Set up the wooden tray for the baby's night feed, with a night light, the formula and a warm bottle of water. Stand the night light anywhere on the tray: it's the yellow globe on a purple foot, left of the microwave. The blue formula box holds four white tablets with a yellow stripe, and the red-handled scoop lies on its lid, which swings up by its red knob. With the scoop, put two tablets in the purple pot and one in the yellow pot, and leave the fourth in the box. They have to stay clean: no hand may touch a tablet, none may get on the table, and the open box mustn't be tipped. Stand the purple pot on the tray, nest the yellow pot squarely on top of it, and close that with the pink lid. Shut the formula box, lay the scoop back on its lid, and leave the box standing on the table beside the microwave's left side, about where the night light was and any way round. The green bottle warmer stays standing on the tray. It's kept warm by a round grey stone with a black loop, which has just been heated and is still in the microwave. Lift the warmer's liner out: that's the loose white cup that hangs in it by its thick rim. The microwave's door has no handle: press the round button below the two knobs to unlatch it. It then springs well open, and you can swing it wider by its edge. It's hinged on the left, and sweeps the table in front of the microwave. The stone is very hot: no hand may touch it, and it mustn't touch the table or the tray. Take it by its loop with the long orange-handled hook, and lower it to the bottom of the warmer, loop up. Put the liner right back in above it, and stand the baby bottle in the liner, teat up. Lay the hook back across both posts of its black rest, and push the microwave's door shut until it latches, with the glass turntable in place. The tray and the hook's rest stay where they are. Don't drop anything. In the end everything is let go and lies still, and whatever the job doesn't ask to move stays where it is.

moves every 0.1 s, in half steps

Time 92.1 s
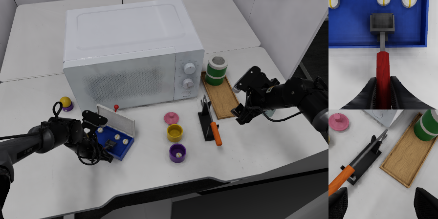C554 R556653367471583548566481573072 L445687341510598518589499454014

L501516504
L501516504
L502514502
L502516500
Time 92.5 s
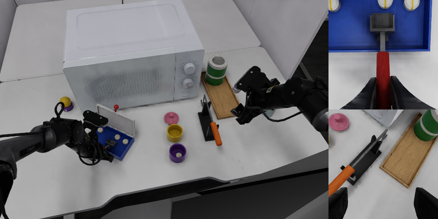C554 R556653367471583548566481573072 L445689342510598519589500454014

L501514496
L500500500500500500490
L500500500
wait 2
L505504505502500498490
L508506510503502496490
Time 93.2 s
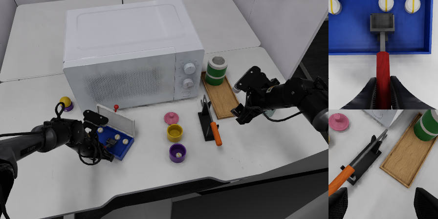C554 R556653367471583548566481573072 L446689343510597520588500453014

L511508516507502495490
L515510519509500493490
L515512519512500492490
L513514517512500490490
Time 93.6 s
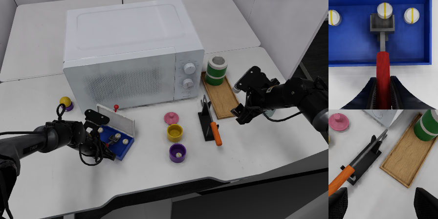C554 R556653367471583548566481573072 L447690346514596526588500452014

L512514514512500492490
L510512514512498492490
L507508509507498495490
L503506505
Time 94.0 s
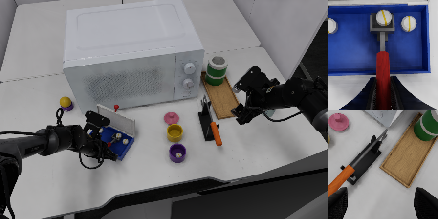C554 R556653367471583548566481573072 L449691348517594531588500452014

L500500500505498497490
L495498493509498495490
L494488487511500494490
L491474482514500492490
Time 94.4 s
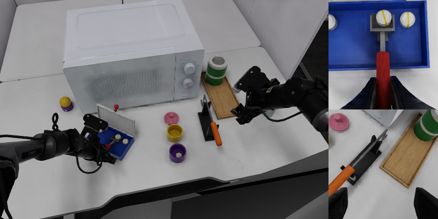C554 R556653367471583548566481573072 L448691346519592534588500452014

L491460484516498493490
L491452484516498493490
L490452486516498493490
L493454484514498490490
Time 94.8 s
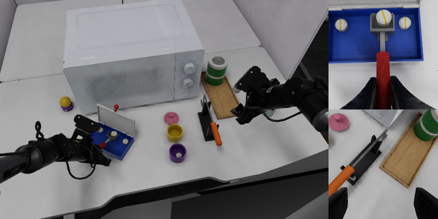C554 R556653367471583548566481573072 L447685344521589541588501452014

L498470487507500493490
L501484492503500494490
L503494494
L505498495
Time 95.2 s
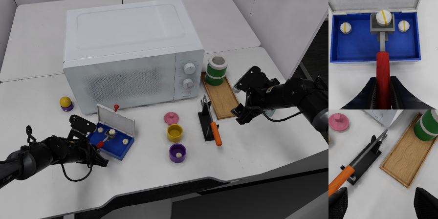C554 R556653367471583548566481573072 L446681343523586545588501452014

L505498497
L505496497
L504496499
L505496497
L505496497
L504496499
L504496499
L502496498
L503496496
L505496497
L505496497
L504496499
L504496499
L504496499
L505496497
L505496497
L504496499
L504496499
L504496499
L504496499
L505496497
L502480490
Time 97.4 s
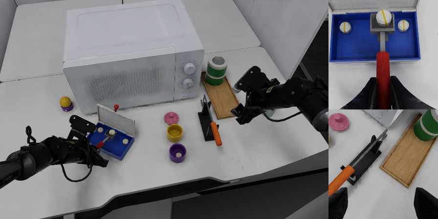C554 R556653367471583548566481573072 L446681343523586545588501452014

L497466483
L523458475498510498490
L551456472498522498490
L552464481500520498490
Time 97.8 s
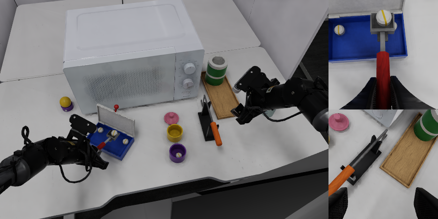C554 R556653367471583548566481573072 L448676339525586544586501448014

L563476487500524498490
L575484491501528496490
L579488491501528496490
L583494490501530496490
